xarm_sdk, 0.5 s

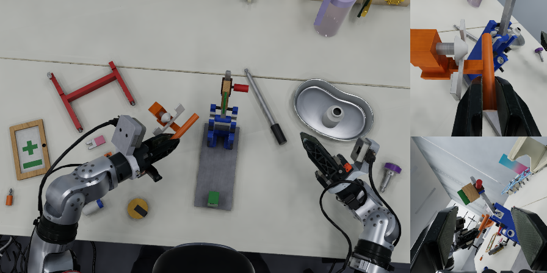R 304 -170 150, 64 69 32, 50 -7 -86, 55. L 300 74 126, 57 -75 -34, -61 -66 43, 12. Camera 68 2 925, 29 1 -96, 5 -100 0
right.set_servo_cartesian([304.4, -170.4, 149.5, -69.8, -23.0, -51.0])
right.set_gripper_position(568)
left.set_servo_cartesian([300.1, 74.0, 126.0, 128.1, -56.7, 4.1])
left.set_gripper_position(124)

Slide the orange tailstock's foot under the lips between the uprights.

right.set_servo_cartesian([304.1, -170.2, 149.6, -69.7, -23.0, -51.0])
right.set_gripper_position(577)
left.set_servo_cartesian([239.6, 69.9, 127.4, 111.9, -59.8, 3.1])
left.set_gripper_position(0)
